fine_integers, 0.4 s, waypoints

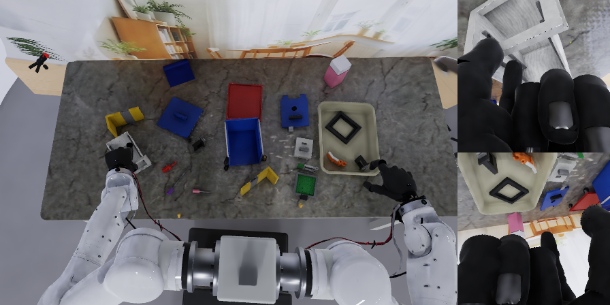R 292 -390 256, 30 68 -67, -93 37 -5, 40, tips -18 -117 215, -6 -162 204, -25 -123 111, 3 -113 108, 6 -116 93. L 358 400 105, 29 -40 -87, 81 59 0, 14, tips 21 144 193, 30 160 182, -4 137 98, 19 125 96, 23 129 78. Camera -14 32 1277, 34 2 -94, 4 -100 0
29181,-39025,25571,-13480,19487,5436,4041,-1805,-11697,21498,-596,-16226,20427,-2488,-12305,11144,304,-11326,10755,572,-11644,9298,35785,39997,10468,12073,23760,-3159,1355,2136,14384,19338,2986,16019,18245,-415,13702,9790,1915,12515,9632,2286,12886,7837

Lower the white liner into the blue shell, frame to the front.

29196,-39020,25570,-13471,19473,5435,4070,-1808,-11691,21500,-596,-16226,20428,-2488,-12305,11144,304,-11326,10755,572,-11644,9298,35776,39895,8562,12073,23728,-3198,1259,2136,14384,19338,2986,16019,18246,-416,13703,9789,1915,12515,9632,2286,12886,7838
